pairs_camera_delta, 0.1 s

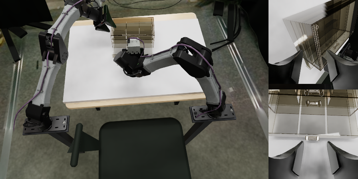R -2 -171 1073, 0 -63 78, 100 -4 -4, 54. L -129 -343 1096, 74 10 67, 67 -17 -72, 55. Camera 921, -1 -45 -89

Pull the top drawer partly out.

R: position x=-6 y=-45 z=-25 rotation rx=+1.9 ry=-0.8 rz=+1.3 | L: position x=-6 y=+22 z=+20 rotation rx=-3.5 ry=-3.5 rz=+1.8 grip=-1
